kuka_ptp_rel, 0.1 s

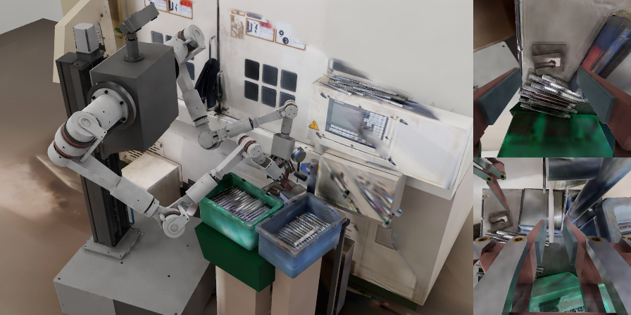R joints 140 -101 -130 -78 26 86 -7, 512 122 132, 40 43 -81, 82 -57 10, 21. L joints 51 115 65 85 -155 120 -57, 441 250 52, -6 -23 -97, 96 -29 1, 68. Camera 872 -1411 1333, -28 78 -56, 94 34 0

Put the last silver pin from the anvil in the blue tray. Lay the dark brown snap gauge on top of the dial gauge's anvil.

R: PTP_REL {A1 -0.06, A2 -0.23, A3 -0.09, A4 2.30, A5 0.69, A6 -2.21, A7 -1.03}
R: GRIP(21.7)
L: PTP_REL {A1 0.16, A2 -0.01, A3 -0.06, A4 -0.20, A5 0.02, A6 -0.39, A7 -0.08}
L: GRIP(67.1)
